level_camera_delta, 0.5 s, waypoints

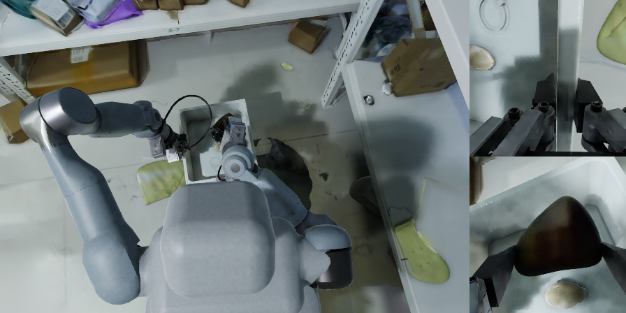R -44 1246 529, -15 73 67, 97 23 -4, 78. L -183 1301 469, 32 95 5, -93 33 -15, 12. Camera 1554, -1 95 32, 100 1 0

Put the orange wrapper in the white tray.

R468562516496491494460 L499500501500500500488
